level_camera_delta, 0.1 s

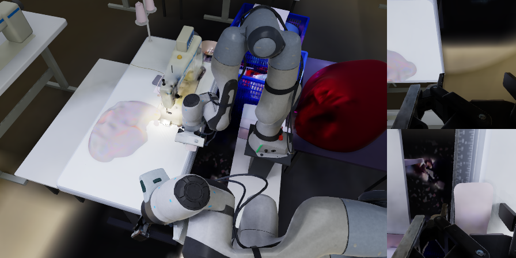R -9 1174 717, 0 100 -1, -98 0 21, 77. L -153 789 237, -44 89 14, -29 0 -96, 88. Camera 1184, 0 82 57, 100 0 0

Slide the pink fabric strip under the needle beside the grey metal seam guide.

R499501501501499500491
